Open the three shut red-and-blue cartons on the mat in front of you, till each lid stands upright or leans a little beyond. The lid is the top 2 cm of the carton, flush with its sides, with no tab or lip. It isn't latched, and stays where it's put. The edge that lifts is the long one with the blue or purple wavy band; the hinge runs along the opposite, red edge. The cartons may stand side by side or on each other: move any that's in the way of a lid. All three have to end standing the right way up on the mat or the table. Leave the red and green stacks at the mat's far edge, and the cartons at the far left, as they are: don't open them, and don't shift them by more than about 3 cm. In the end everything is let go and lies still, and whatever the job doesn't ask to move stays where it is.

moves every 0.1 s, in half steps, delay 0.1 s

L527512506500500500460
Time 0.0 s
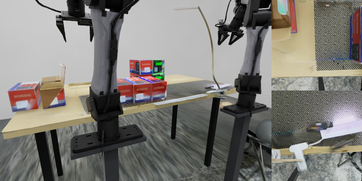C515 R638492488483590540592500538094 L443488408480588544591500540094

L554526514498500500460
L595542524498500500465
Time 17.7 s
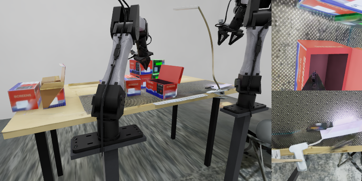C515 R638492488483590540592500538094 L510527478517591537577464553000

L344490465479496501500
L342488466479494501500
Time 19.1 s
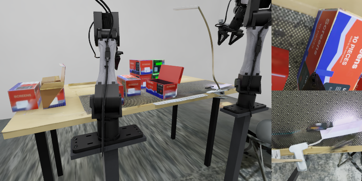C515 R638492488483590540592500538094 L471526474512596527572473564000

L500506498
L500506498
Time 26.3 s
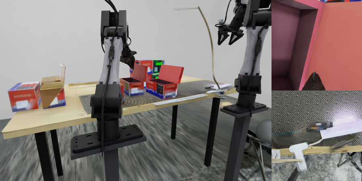C515 R638492488483590540592500538094 L490527480530588536569454556000

L377482363476512517500
L383490365476516517500
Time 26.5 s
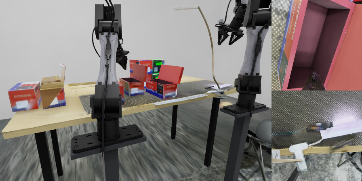C515 R638492488483590540592500538094 L480525472527591532570458558000

L382502358471516518500
L381504354467516519500
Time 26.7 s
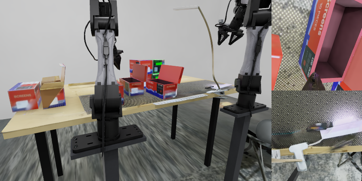C515 R638492488483590540592500538094 L471526464526593527572463558000

L380502352467516519500
L383500348467518519500
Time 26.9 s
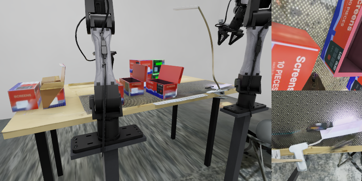C515 R638492488483590540592500538094 L462527456523595520575470559000

L407496368470516516500
L433492390475516513500
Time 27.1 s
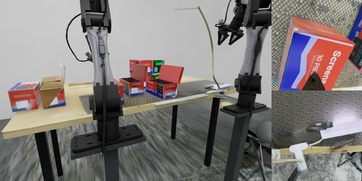C515 R638492488483590540592500538094 L452528448520597514576476560000

L468490423482514508500
L489488440487512505500
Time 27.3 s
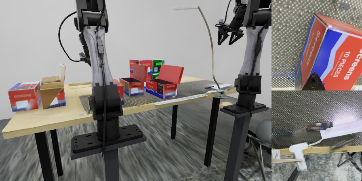C515 R638492488483590540592500538094 L448529444518598511578479559000

L499486451489508504500
L500484455491506504500
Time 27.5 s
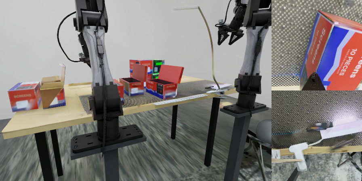C515 R638492488483590540592500538094 L449529443518598510579479557000

L500482457491504504500
L499482459491504504500
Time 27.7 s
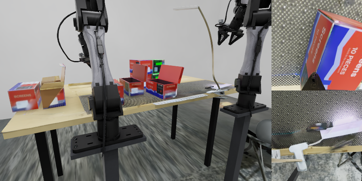C515 R638492488483590540592500538094 L449529442518598509580480557000

L500484465493502503500
L499492475494502501500
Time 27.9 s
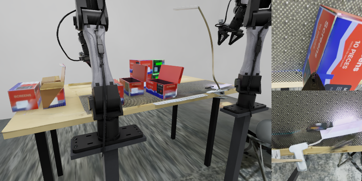C515 R638492488483590540592500538094 L449527440517598508581482556000

L497500485
L495504495
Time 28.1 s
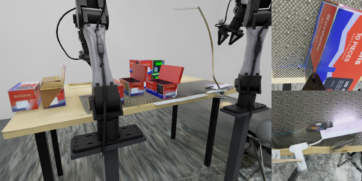C515 R638492488483590540592500538094 L449526438517598506581482556000

L496506499
L497504503
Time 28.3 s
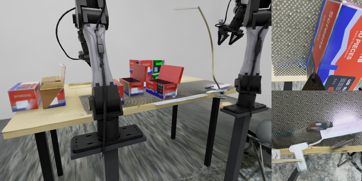C515 R638492488483590540592500538094 L449526438517598505581483556000

L499504506
L499504504
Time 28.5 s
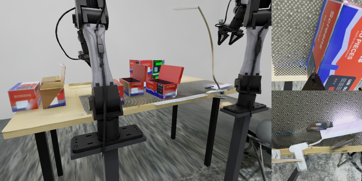C515 R638492488483590540592500538094 L449526438517598505581483556000

L499504504
L499504504
L499504504
L499504504
L499504504
L499504504
L500528500
L503554495
L503580497
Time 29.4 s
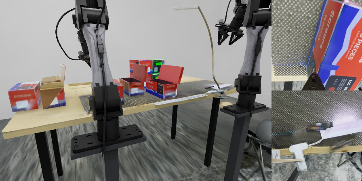C515 R638492488483590540592500538094 L450530436519598502581483556000

L497582505507498504500
L491578521517498508500
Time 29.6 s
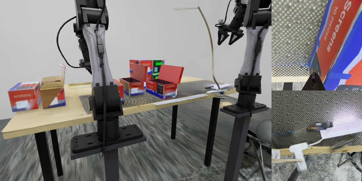C515 R638492488483590540592500538094 L451539434521598498581484557000

L488582526519498508500
L489558528519498508500
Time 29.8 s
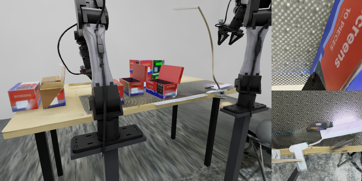C515 R638492488483590540592500538094 L451547433521598497581484557000

L491532533519498508500
L500510535517498508500
